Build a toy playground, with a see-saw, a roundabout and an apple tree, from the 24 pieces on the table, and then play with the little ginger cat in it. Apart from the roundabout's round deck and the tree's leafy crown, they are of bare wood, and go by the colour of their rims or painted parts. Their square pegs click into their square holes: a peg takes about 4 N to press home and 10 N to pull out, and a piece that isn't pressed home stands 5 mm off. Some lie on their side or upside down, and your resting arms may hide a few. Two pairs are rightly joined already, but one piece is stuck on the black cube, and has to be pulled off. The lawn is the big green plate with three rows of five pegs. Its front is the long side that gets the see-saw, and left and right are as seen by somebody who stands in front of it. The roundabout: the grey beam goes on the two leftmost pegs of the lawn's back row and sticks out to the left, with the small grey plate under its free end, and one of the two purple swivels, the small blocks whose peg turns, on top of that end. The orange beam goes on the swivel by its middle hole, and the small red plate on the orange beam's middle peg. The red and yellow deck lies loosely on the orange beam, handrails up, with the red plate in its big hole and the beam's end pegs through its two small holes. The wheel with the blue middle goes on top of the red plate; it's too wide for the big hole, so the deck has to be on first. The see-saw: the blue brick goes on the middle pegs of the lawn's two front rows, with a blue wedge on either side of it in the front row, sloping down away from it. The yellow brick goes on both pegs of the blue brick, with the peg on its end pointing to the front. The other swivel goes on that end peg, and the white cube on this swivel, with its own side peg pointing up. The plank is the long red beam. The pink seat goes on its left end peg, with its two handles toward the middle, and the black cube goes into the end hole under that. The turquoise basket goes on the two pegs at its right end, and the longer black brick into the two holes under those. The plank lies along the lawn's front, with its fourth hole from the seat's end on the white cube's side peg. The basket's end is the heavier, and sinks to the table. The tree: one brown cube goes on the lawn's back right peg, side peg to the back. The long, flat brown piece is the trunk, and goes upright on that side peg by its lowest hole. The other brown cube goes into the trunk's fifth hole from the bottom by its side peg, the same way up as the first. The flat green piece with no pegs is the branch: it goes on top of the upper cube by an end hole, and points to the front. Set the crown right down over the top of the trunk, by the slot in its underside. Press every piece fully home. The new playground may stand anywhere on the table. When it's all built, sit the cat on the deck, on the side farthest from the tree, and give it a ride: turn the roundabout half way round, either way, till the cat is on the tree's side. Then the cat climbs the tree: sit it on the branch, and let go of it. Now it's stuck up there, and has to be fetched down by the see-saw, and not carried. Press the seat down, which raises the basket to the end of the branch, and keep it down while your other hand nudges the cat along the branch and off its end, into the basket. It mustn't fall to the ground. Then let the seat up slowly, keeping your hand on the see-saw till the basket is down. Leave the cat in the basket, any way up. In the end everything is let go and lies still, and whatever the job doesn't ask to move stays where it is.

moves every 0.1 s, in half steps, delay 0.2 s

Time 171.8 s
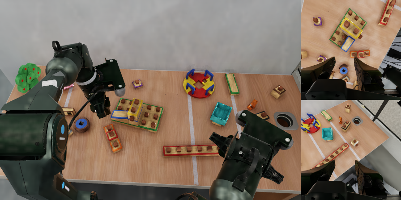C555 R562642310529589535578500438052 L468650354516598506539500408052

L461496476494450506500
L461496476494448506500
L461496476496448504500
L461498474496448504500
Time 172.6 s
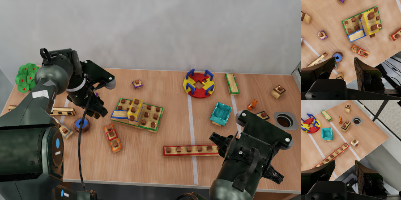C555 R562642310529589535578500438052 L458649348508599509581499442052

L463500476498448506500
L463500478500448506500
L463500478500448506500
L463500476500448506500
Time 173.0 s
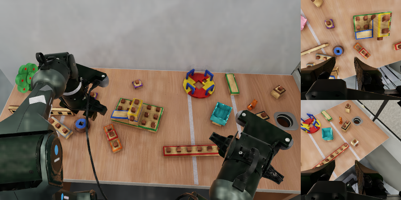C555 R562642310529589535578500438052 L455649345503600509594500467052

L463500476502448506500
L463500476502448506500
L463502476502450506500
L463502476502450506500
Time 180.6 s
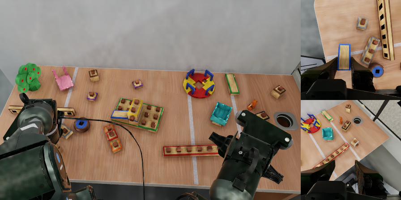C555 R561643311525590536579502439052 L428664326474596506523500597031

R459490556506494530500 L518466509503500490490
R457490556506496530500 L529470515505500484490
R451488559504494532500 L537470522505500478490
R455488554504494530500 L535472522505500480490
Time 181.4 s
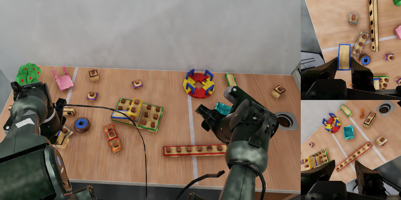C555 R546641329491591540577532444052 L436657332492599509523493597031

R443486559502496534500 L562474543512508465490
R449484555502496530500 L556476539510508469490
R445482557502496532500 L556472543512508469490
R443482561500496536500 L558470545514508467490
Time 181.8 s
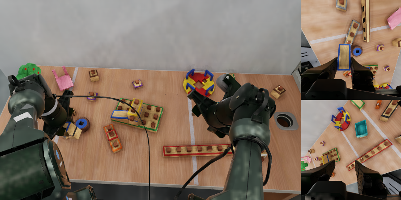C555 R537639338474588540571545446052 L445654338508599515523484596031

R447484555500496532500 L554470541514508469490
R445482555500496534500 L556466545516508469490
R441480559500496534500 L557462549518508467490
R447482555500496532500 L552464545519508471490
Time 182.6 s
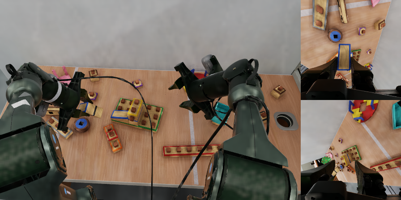C555 R520636355445574538551567446052 L459648352538588529520462590031

R441482561498498534500 L549450554524508471490
R445482555498498532500 L545452550525508473490
R443482555498498534500 L543450552527506473490
R439482559498498534500 L541448556529506472490
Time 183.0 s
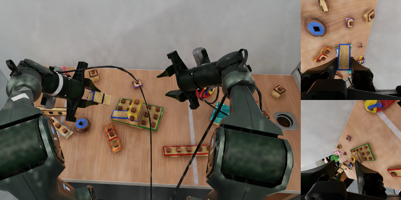C555 R511634365433564537539573444052 L464643360550578537516450585031

R443484555498498532500 L539450552527504475490
R441486555496498532500 L535448554527504475490
R437488557496498534500 L533448556529502474490
R441490553496498530500 L531450552527502477490
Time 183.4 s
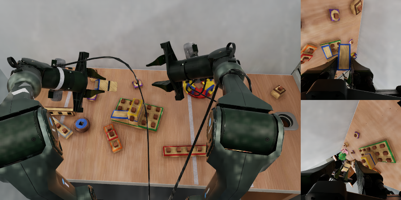C555 R503633373423553536525577441052 L468639368559567546508439579031

R444492549497498528500 L529454549527502479490
R450494541497496524500 L526458545525502483490
R456494534499496520500 L522462541523500485490
R461496526499496516500 L520466537521500489490
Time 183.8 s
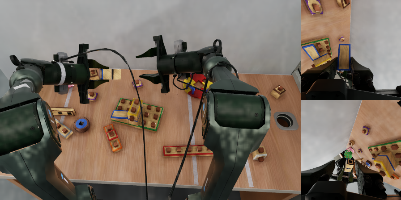C555 R494634382416542535513578438052 L471635376565554553500430572031

R467496522501494512500 L518470533518500491490
R473496517503494510500 L515474527516500491490
R479496511502496508500 L515474521514500493490
R486494507502496506500 L515478519514502493490
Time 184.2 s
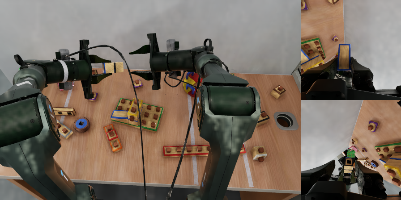C555 R488635385413537533509577437052 L472634380566548557495426567031

R492492504 L517484519512502495490
R496492502 L517488517512502495490
R496492502 L517488517512500495490
R496492500 L517486513510500495490
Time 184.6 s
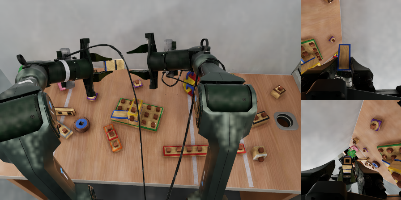C555 R487635386413536533508577437052 L473635383566545559494424565031

R496494500 L515486509508502496490
R498496500 L514484505508502496490
L514482503508504496490
L514480501506504496490
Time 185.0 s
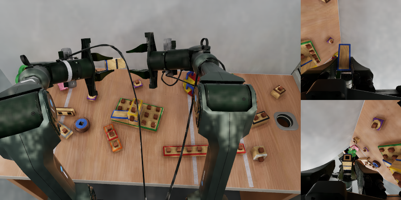C555 R487634386412535532508578438052 L473636384566544561492423563031

L514480501506504498490
L514480501506504498490
L512482501506504498490
L508484500506502498490
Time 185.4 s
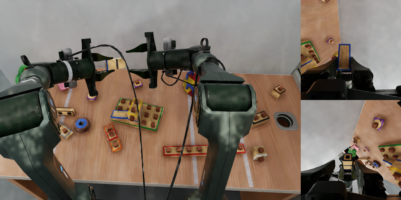C555 R487634386412535532508578438052 L474636385566543561492423563031

L506486500
L504488500
L502492498
L502494498
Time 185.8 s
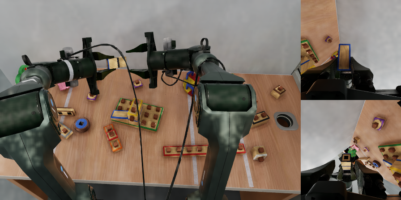C555 R487634386412535532508578438052 L474634385567541561492422562031

hold
hold
hold
hold
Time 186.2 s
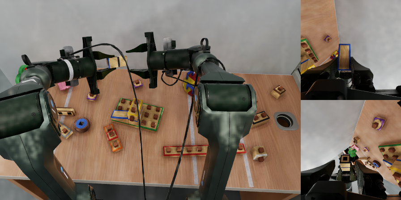C555 R487634386412535532508578438052 L475633385567541562492421561031

R486504507
R475506513504498502500
R473506513
R477508515
R481508515
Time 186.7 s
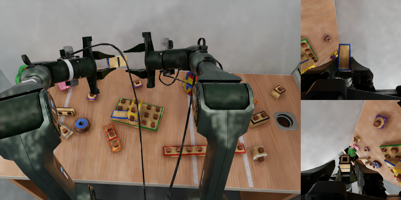C555 R483635387411533530508579439052 L475633385567541562492421561031

R485508515
R485508513
R491506511
R491506511
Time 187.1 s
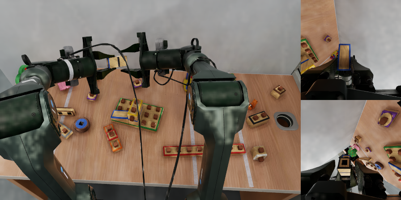C555 R480636388411533530508579439052 L475633385567541562492421561031

R489506511
R491506511
R494504508
R500502506
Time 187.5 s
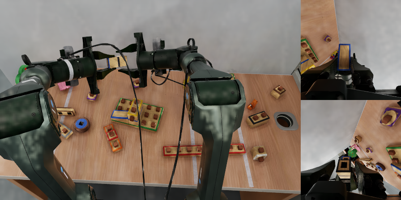C555 R478637389411533530508579439052 L475633385567541562492421561031

R502502506500502498460
R502502506500502498460
R502500506500502498461
R502502504500502498470
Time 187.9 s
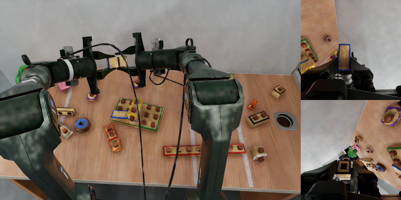C555 R477637389411533531508579439031 L475633385567541562492421561031

R502502504500502498470
R502502504500502498470
R502502504
hold
hold
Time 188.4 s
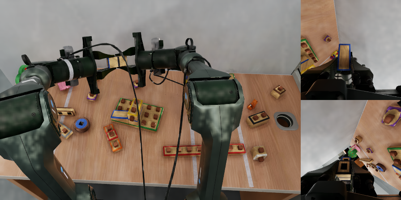C555 R477637389411533531508579439031 L475633385567541562492421561031

hold
R515508511500506498490 L490500503500498502490
R529514524500512494490 L482500505500494502490
R538520530502516492490 L476498507500492504490
R548526540501522490490 L472498507502492504490
R559530547501526488490 L468498510502490506490
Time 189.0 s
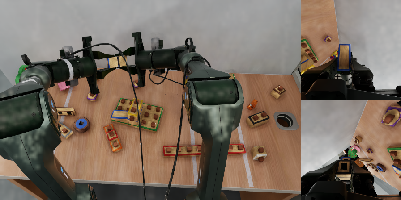C555 R477637390411534531509579439031 L474633385567541562491421561031

R569534552501528486490 L464496510502490506490
R569532550503526484490 L468496508500492508490
R567532551505522482490 L470498508499494510490
R565532551505520484490 L470498508498498508490
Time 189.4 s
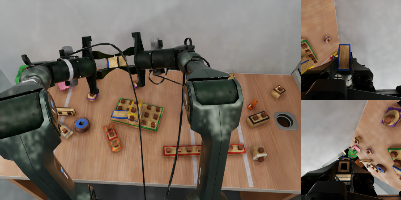C555 R477637390411534531509579439031 L474634385566542562492422561031

R565532549503518488490 L470498506500500504490
R565536547500524494490 L470500506506494498490
R564538545496528498490 L470500504510488493490
R566536541496532492490 L470500502508484500490
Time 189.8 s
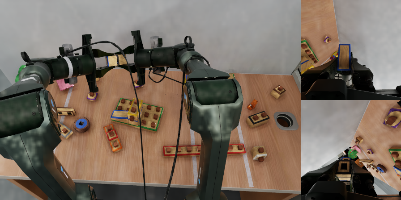C555 R477637391411534531509579440031 L474633386567542561493422562031

R566536541495536488490 L472500501502480506490
R566532541501530482490 L472498503497486512490
R564528545505524478490 L472496505495494516490
R564528545503522484490 L470496506498494508490
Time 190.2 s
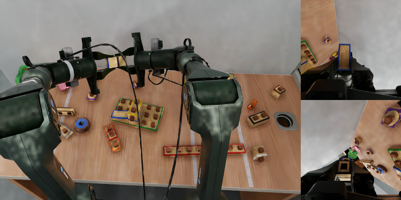C555 R477638390412535534508579439031 L474634386565541564490421560031

R567530547501520490490 L468498506502494502490
R556524537502516494490 L472496499504496500490
R548520528502510498490 L474494495504498498490
R541518522500508498490 L478496493502500498490
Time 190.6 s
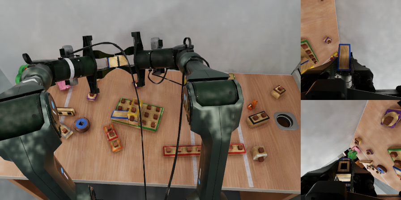C555 R477637390413536533509579439031 L474633386565543563492422562031

R543520524500510498490 L478498495
R541518522500508498490 L480498495
R537518520500508498490 L482498493500500500490
R533516516500506500490 L482498493
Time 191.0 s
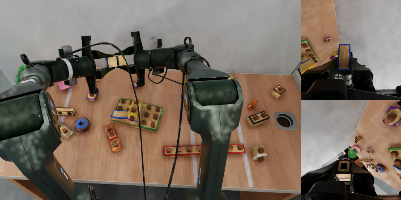C555 R477637389411534531509579440031 L474633385566542562492421561031

R531514512500504500490 L483498491500502498490
R527510511500502500490 L485496489
R524508509500500502490 L487496489
R527510511 L487496491
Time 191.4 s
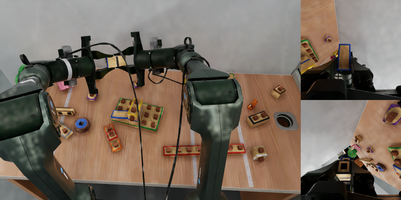C555 R476637389410533529509579439031 L474633384567542562492422562031

R529510511 L489498491
R529512513 L489498491
R529512515 L489498491
R529512515 L490498493
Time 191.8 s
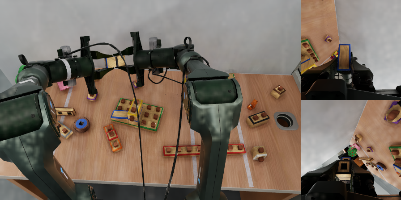C555 R476636389410533528510579439031 L473633384567542562492422562031

R529512515500506498490 L492498492
R529510515502506498490 L492498496
R529510519502508498490 L494498498
R531512518502508496490 L494500498
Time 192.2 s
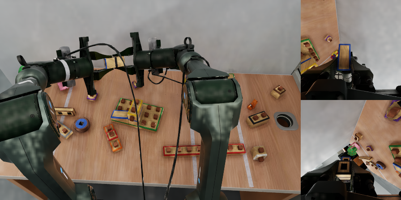C555 R475636388409532526510579439031 L473632383568541561492422562031

R531512520502508496490 L494500500
R531512520502508496490 L494500500
R531512520502510496490 L494500500
R531512520502510496490 L496500500
R531512520502510496490 L496500500
R531512520502510496490 L496500500
R531512520502510496490 L496500500
R531512520502510496490 L496500500
R531512520502510496490 L496500500
R533516526502516494490 L501504510
R534520532501522490490 L505508520502494504490
R550528543501528486490 L495506522502492504490
R567536555501534484490 L485504523502490506490
R575540558499536484490 L477502519502488506490
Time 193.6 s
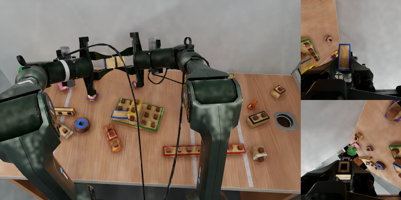C555 R476636388410533528510579440031 L473633384567541562492421561031

R586544566499538482490 L471500520502486506490
R581542564503534480490 L475500517500490508490
R579538562505530478490 L477502517497494512490
R579538562505526482490 L477500515498498508490
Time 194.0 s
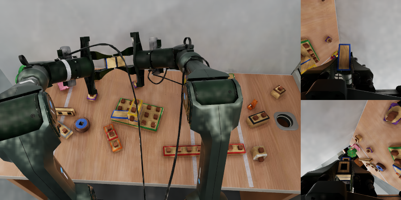C555 R476637389410533529510579440031 L473633384566542562492421561031

R577538562505522486490 L475500515500500504490
R577542560501528490490 L475502513506494498490
R577544554496534496490 L474502509512486491490
R581542552497542488490 L474502509510478499490
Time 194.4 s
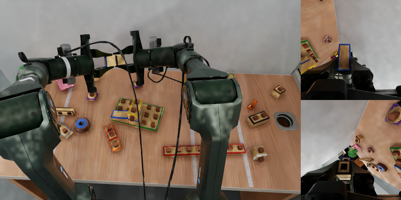C555 R476637390410533529509579439031 L473633385568542560493422562031

R581540550495548482490 L477502511504472508490
R533520516501520482490 L495502512495486514490
R487492487507492486490 L505508512489500519490
R477484481506484498490 L509510510492504506490
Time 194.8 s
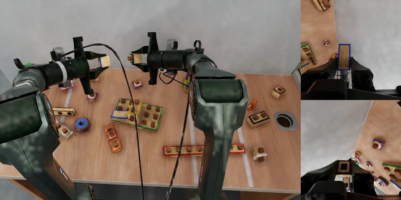C555 R491645400424542550502578437031 L468632385560541569489419558031

R479486483500486508490 L509508510498504496490
R467478474499482514490 L512506503499506490490
R456476464499476516490 L516506499499508490490
R456472462499476516490 L516506499498506492490
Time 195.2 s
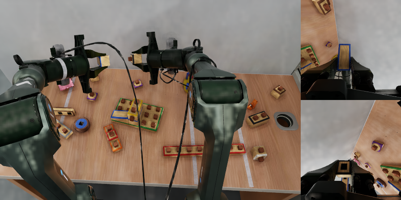C555 R489644399423543547506578438031 L468632385561543566493420560031

R462476468501480512490 L514508501498504494490
R464478470501482510490 L514510503496502494490
R464478472501482510490 L512510501496502496490
R464478470501482510490 L512512501496502496490
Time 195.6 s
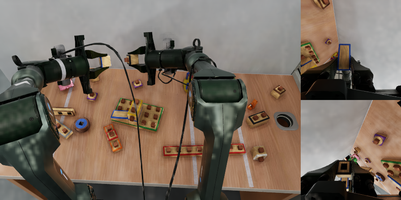C555 R487642396418539541507578438031 L470631384565542564493420559031

R466480470501482510490 L514512501496502494490
R464482470501482510490 L514512501496504496490
R464480470501482510490 L512512501496504496490
R466482472500484508490 L512512501496502496490
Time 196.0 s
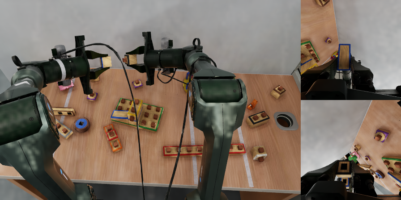C555 R485641395415537537507578438031 L470631383566541563493420560031

R471482476500486508490 L510512503
R475486479500488506490 L508514506
R477486481500490506490 L508514506
R479488481500490506490 L508514506
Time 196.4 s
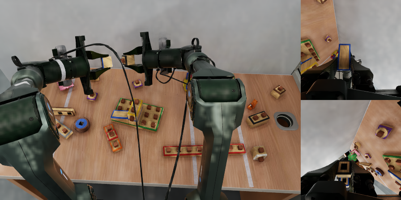C555 R483640394413536535508579439031 L471630382567540562492420560031

R479488481500490506490 L508514506
R481490483500492504490 L506512506
R489492491 L504510506
R496496496 L504506504
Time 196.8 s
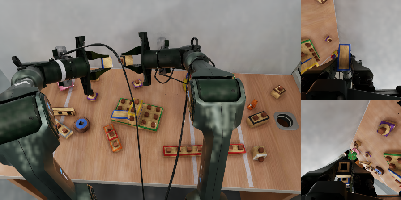C555 R481639392412534532509579439031 L471631382567540562492421561031

L502502504
hold
hold
hold
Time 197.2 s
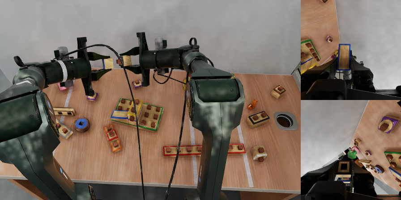C555 R480639391411534531509579439031 L471632383567541561492421561031

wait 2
R508496500502504494490
R516494497501506488490
R526506497503510478490
R532526494502512468490
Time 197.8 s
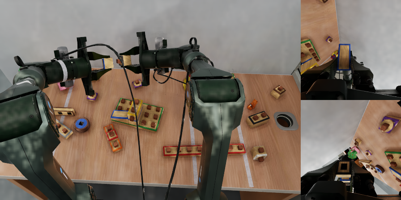C555 R481637391412534532509580440031 L471632383567541562492421561031

R542546494506514460490
R548556495508516454490
R554558495509516451490
R556558495513516451490
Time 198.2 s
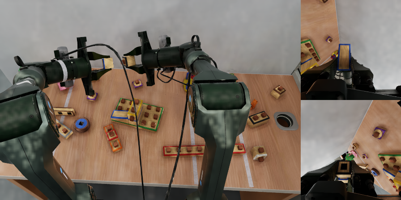C555 R486640390421548539520579442031 L471632383567541562492421561031

R560554495515514451490
R564552495517512449490
R566546495517510449490
R568542492519508449490
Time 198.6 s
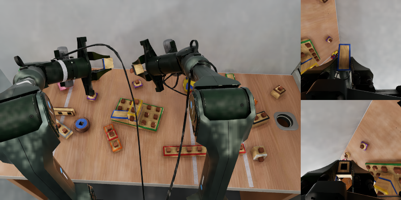C555 R494647389438562548535577446031 L471632383567541562492421561031

R568538492521508451490
R568534492521506451490
R566528493521504451490
R566522493523502449490
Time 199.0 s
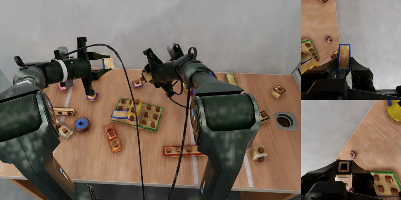C555 R504653387456570556551571452031 L471632383567541562492421561031

R566518491525500449490
R564514491525498449490
R560508491525496451490
R558504491525496451490
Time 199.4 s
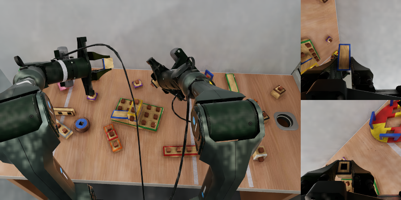C555 R513656385474572565568561460031 L471632383567541562492421561031

R552500491525494451490
R550498489527492450490
R544496490528490452490
R537492488528488454490
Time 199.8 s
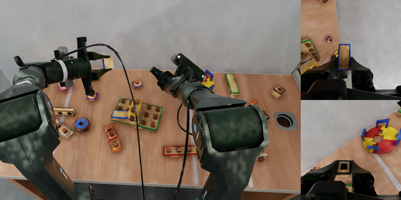C555 R520657382489568572583547469031 L471632383567541562492421561031

R529490488528486454490
R525490487528484454490
R517496485526482455490
R513500483524480455490
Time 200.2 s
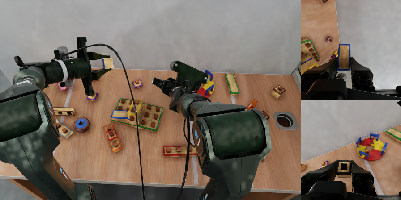C555 R526657380499560580593529479031 L471632383567541562492421561031

R505510484518480461490
R501518484514480465490
R497532486507482474490
R495538488501486480490
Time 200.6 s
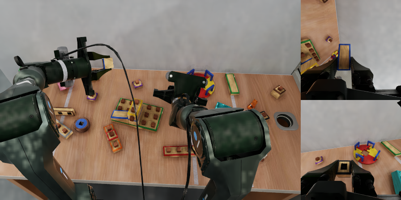C555 R528659376502553585599511491031 L471632383567541562492421561031

R495538490497490484490
R496526494499492488490
R496522496500494492490
R498520498502496496490
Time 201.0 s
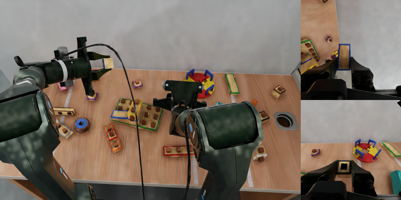C555 R527664375502554584600503496031 L471632383567541562492421561031

R498520498
R498520498
R498516498
R498516498
